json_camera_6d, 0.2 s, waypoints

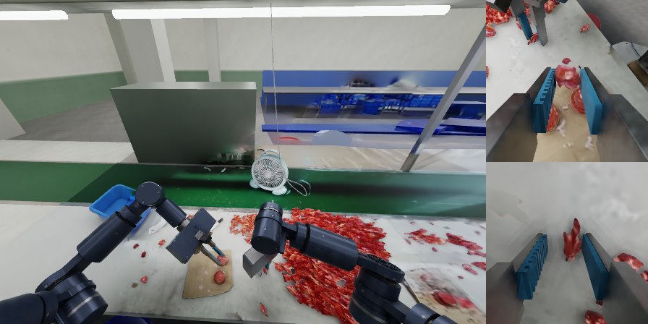R 74 394 607, 0 85 53, 78 -33 53, 30. L -82 327 566, 70 71 7, -42 49 -77, 21. Base. Camera 669, 0 -85 -53
{"right": {"position": [0.074, 0.394, 0.607], "rotation": [-0.621, -0.419, 0.662, 0.784, -0.330, 0.526], "gripper": 0.030}, "left": {"position": [-0.082, 0.327, 0.566], "rotation": [0.579, -0.506, -0.639, -0.421, 0.486, -0.766], "gripper": 0.021}, "base": [0.000, 0.000, 0.000]}

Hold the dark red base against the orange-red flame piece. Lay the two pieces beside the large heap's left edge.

{"right": {"position": [0.074, 0.394, 0.607], "rotation": [-0.621, -0.420, 0.662, 0.784, -0.330, 0.526], "gripper": 0.029}, "left": {"position": [-0.083, 0.327, 0.566], "rotation": [0.579, -0.506, -0.639, -0.421, 0.486, -0.766], "gripper": 0.017}, "base": [0.000, 0.000, 0.000]}
